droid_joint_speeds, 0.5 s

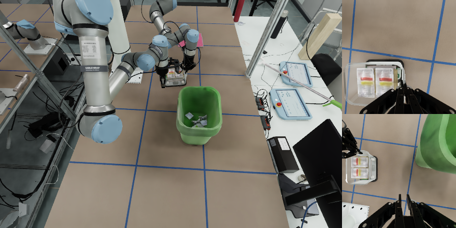R joints 37 -86 134 -99 114 54, 327 -343 205, 0 0 -100, 14 -99 0, 20. L joints -32 -157 -61 -93 -116 -165, 480 -84 85, -8 -2 -100, 99 13 -9, 3. Camera 425 -1125 1021, -4 57 -82, 100 5 -1

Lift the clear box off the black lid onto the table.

[0.00, 0.00, 0.00, 0.00, 0.00, 0.00, 0.77, -0.02, 0.00, -0.11, 0.13, -0.02, 0.02, 1.00]
